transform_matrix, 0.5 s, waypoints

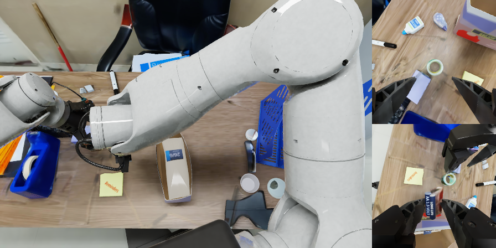R 347 74 163, 23 19 -95, 96 -18 20, 36. L 454 155 122, 5 -26 -97, -99 -17 0, 77. Camera 90 -23 770, 40 -15 -90, -34 -94 0
right matrix: 0.138 0.963 0.233 0.347 0.964 -0.184 0.190 0.074 0.225 0.199 -0.954 0.163; gripper: 0.036
left matrix: 0.164 -0.985 0.046 0.454 -0.952 -0.170 -0.256 0.155 0.260 -0.001 -0.966 0.122; gripper: 0.077

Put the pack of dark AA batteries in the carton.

right matrix: 0.180 0.983 0.042 0.332 0.983 -0.182 0.029 -0.041 0.036 0.036 -0.999 0.154; gripper: 0.000
left matrix: 0.163 -0.986 0.046 0.454 -0.952 -0.169 -0.257 0.155 0.261 -0.002 -0.965 0.122; gripper: 0.078
